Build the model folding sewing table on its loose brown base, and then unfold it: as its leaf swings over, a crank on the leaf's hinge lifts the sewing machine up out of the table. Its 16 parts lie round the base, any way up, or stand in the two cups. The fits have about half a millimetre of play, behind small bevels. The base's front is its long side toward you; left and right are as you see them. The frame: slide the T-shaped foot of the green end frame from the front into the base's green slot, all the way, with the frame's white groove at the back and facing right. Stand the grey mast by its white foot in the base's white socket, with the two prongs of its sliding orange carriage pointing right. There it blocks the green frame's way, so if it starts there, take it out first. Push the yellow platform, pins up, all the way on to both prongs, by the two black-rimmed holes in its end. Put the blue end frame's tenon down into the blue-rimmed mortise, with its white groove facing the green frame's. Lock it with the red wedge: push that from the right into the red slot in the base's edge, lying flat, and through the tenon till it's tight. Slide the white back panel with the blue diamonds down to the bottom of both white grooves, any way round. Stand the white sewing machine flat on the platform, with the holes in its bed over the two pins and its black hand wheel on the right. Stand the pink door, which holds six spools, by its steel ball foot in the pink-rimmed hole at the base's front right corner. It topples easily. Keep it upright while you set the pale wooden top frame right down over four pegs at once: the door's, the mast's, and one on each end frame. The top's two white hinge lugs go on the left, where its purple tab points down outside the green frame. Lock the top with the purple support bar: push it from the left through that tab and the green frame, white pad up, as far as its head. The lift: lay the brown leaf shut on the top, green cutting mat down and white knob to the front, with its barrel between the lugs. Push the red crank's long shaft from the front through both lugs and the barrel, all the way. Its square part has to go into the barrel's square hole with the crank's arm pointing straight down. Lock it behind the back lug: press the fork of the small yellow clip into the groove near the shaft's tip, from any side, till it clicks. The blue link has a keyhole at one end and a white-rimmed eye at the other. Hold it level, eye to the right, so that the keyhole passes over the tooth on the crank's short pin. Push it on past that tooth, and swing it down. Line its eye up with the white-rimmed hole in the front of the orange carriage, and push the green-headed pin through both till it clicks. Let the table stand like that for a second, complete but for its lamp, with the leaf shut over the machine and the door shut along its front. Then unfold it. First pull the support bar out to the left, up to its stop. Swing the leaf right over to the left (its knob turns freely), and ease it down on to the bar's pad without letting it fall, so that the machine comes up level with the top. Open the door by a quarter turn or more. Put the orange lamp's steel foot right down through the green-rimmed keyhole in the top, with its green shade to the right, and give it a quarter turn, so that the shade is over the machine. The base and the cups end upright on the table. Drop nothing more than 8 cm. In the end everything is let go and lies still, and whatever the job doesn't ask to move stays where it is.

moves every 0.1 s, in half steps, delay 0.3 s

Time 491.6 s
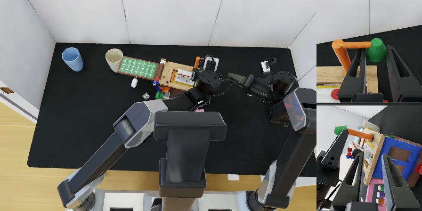C567 R565692364420515558531593519027 L545683374525526593597500474029

L500504500
hold
L500504500
L500504500
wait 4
L500506500
L500512500
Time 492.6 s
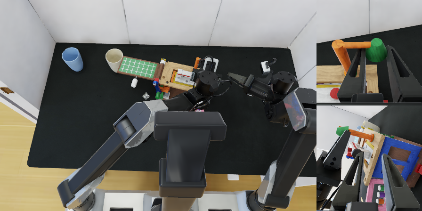C567 R565692364420515558531593519027 L545683374525526593597500474029

L500510500
L500508500
L501508502
L501508502
L500510500
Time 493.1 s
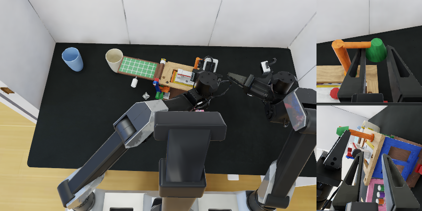C567 R565692364420515558531593519027 L545683374525525594597499474029

L500510500
L500508500
L500508500
L500508500
L500508500
L500506500
L500506500
L500506500
L500506500
L500506500
L500506500
L500506500
L500504500
L498506501
L500506500
L498504501
L497504497498508501490
L498502494498518501490
L495500491498526501490
L494500487500528500490
L492498486500528500490
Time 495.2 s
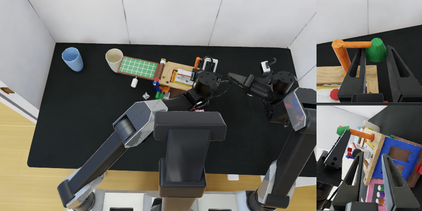C567 R565692364420515558531593519027 L545684373531525592595499469029

L492498486498528501490
L490498488498526501490
L490496488500526500490
L488496489500526500490
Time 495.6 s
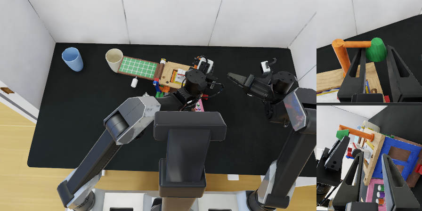C567 R565692364420515558531593519027 L545684371549524584586499449029

L490496490500526500490
L490496490500526500490
L488496492500524500490
L488496492501524502490
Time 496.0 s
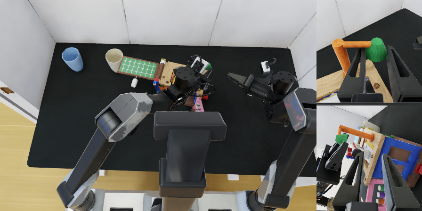C567 R565692364420515558531593519027 L544684369565524572575499433029

L488496492501524502490
L488494494500524500490
L488492494500524500490
L488494494501524502490
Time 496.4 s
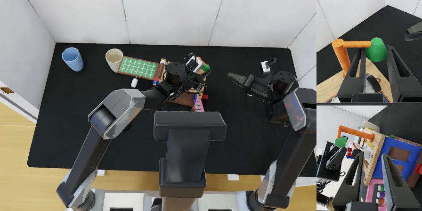C567 R565692364420515558531593519027 L543684367579524557558500419029

L488494494501524502490
L487494497500524500490
L487494497500524500490
L489494499500524500490
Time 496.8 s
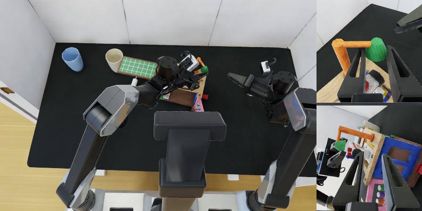C567 R565692364420515558531593519027 L541684366588524541542500409029

L489494499500524500490
L489494499501526502490
L487494500501526502490
L490494503500524500490
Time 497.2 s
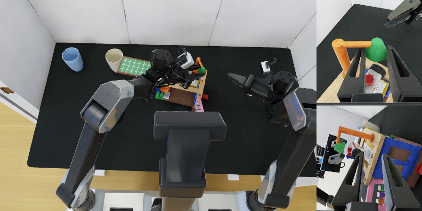C567 R565692364420515558531593519027 L539684365594524525526500403029

L491492502500520500490
L493494503502518499490
L494494502502516499490
L495494504502514499490
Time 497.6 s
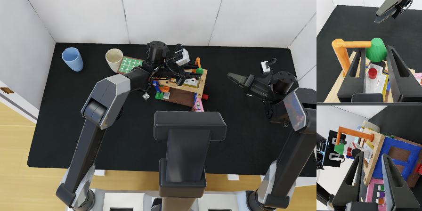C567 R565692364420515558531593519027 L536684364597524505505500400029

L495494504503514500490
L498494504503510500490
L498494504500508500490
L500494503
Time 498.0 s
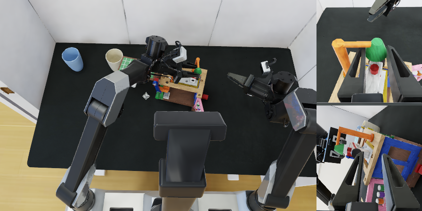C567 R565692364420515558531593519027 L535684364597524494494500400029

L501494504
L503494503
L503494503
L501494502
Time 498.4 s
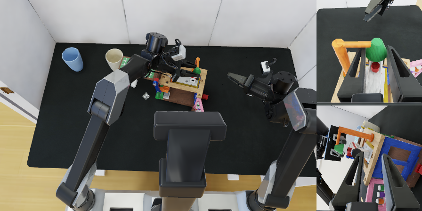C567 R565692364420515558531593519027 L535684364597524491490499400029

L501494502
L501494502
L501494502
L501494502
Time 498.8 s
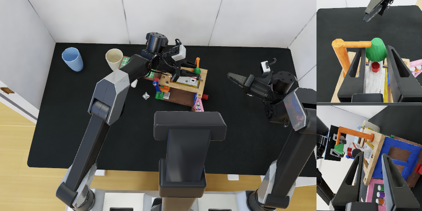C567 R565692364420515558531593519027 L535684364597524491491499400029

L500496503
L500494503
L500494503
L500496503
L500496503
L500496503
hold
L500498500502498499514
L500498500502498499513
L499496498502500499510
L504488492
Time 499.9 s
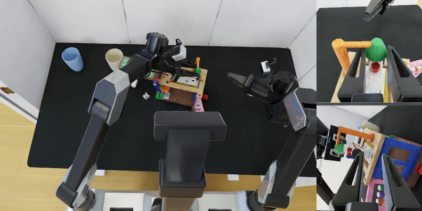C567 R565692364420515558531593519027 L535684364597525492492499400031

L504490492
L503492495
L502494496
L500496497
